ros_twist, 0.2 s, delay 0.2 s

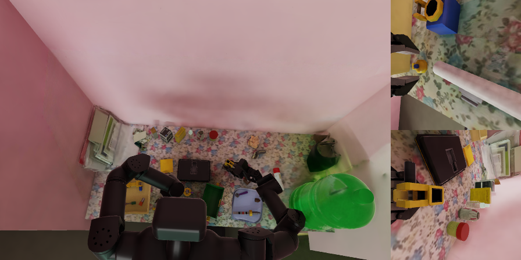R 438 -217 50, 44 75 -50, 86 -51 0, 24. L 167 172 34, -5 46 -89, -99 -12 -1, 40. Camera 65 -43 1399, 40 2 -92, 6 -100 1

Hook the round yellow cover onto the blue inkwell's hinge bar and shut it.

right_twist: {linear: {x: 0.000, y: 0.000, z: 0.000}, angular: {x: 0.00, y: 0.00, z: 0.00}}
right_gripper: {position: 0.000}
left_twist: {linear: {x: -0.004, y: 0.010, z: -0.017}, angular: {x: 0.00, y: 0.00, z: 0.00}}
left_gripper: {position: 0.039}
